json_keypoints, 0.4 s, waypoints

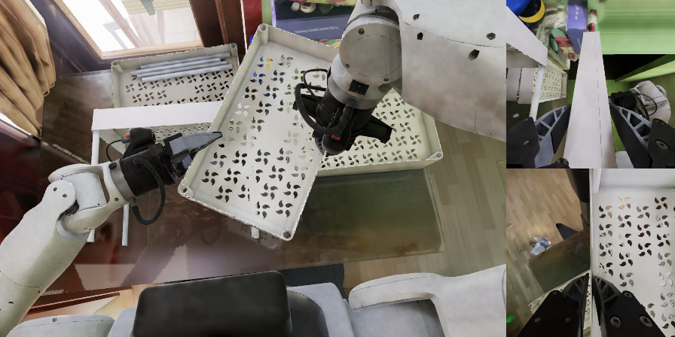R 276 -176 322, -22 12 -97, 50 87 -1, 4. L 306 15 314, 29 -96 0, 0 0 100, 53. Camera 96 -49 892, 27 1 -96, -11 -99 -4
{"right": {"points": [302.7, -190.0, 437.9, 269.6, -186.3, 321.9, 281.8, -165.3, 321.7]}, "left": {"points": [271.4, 130.0, 314.0, 306.0, 15.2, 351.0, 306.3, 15.1, 277.6]}}

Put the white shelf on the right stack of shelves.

{"right": {"points": [301.9, -190.1, 436.8, 269.3, -183.9, 321.0, 279.3, -166.6, 320.8]}, "left": {"points": [271.0, 129.8, 314.6, 305.8, 15.0, 364.3, 305.9, 15.0, 265.0]}}
